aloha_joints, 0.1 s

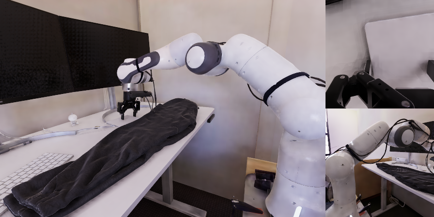R joints -19 50 8 -59 0 113 2, 774 -170 7, 9 10 -99, 25 96 12, 83. Camera 148 534 297, 47 -85 -25, -88 -47 -4
[-0.331, 0.870, 0.143, -1.024, 0.001, 1.979, 0.028, 0.95]

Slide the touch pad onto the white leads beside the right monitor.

[-0.321, 0.795, 0.155, -1.146, 0.020, 2.048, 0.082, 0.95]
